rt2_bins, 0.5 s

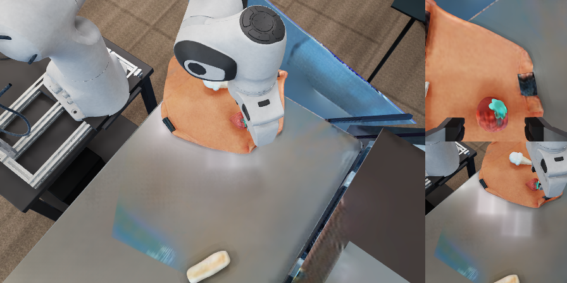R 343 120 65, -1 -1 -100, 81 -59 0, 54. Camera 502 -226 795, -22 31 -92, 81 58 0

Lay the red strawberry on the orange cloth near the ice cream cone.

0 128 128 151 128 128 129 0
